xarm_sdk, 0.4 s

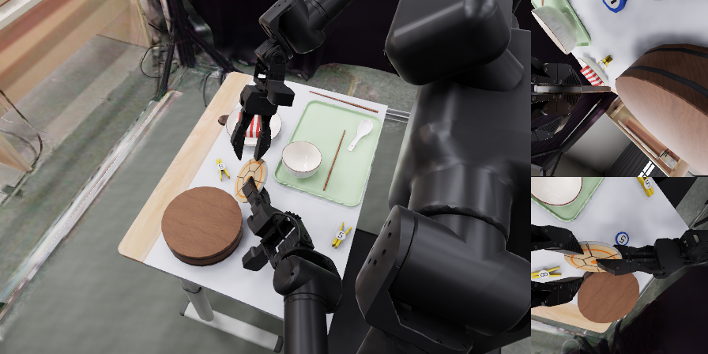R 384 -111 164, 3 48 -88, 80 51 31, 40. L 354 -60 117, 60 -76 -27, 67 29 68, 9. Camera 128 427 909, 21 -54 -82, -93 -36 0
right.set_servo_cartesian([383.6, -110.6, 164.4, 160.6, -21.6, 129.8])
right.set_gripper_position(317)
left.set_servo_cartesian([353.9, -60.4, 117.3, 111.7, 43.1, 53.5])
left.set_gripper_position(72)

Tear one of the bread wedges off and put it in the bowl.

right.set_servo_cartesian([372.1, -204.7, 198.1, 147.9, -31.9, 134.8])
right.set_gripper_position(290)
left.set_servo_cartesian([363.7, -124.3, 134.6, 113.2, 59.0, 51.3])
left.set_gripper_position(0)
